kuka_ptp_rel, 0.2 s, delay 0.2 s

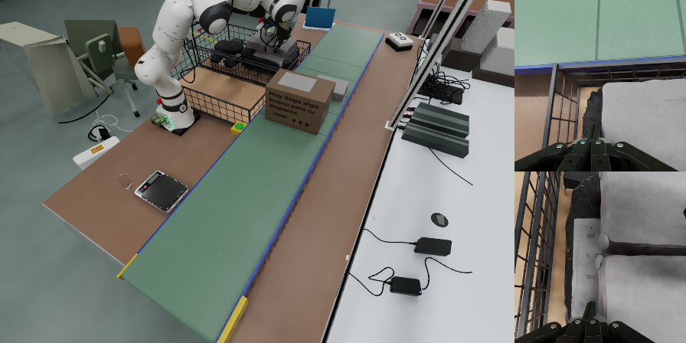R joints 11 38 56 -99 -11 116 -115, 255 75 213, -38 15 -91, -5 98 19, 0. L joints 3 -57 -76 -160 -40 136 -34, 241 265 218, 43 17 -89, 7 -98 -16, 0. Camera 879 -1129 872, -32 51 -80, 85 52 -1

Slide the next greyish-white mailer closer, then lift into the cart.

R: PTP_REL {A1 -1.98, A2 -2.00, A3 1.57, A4 -0.05, A5 1.29, A6 -1.95, A7 -0.52}
L: PTP_REL {A1 -1.99, A2 -2.39, A3 4.73, A4 -0.10, A5 2.10, A6 -3.49, A7 1.18}
L: GRIP(0.0)
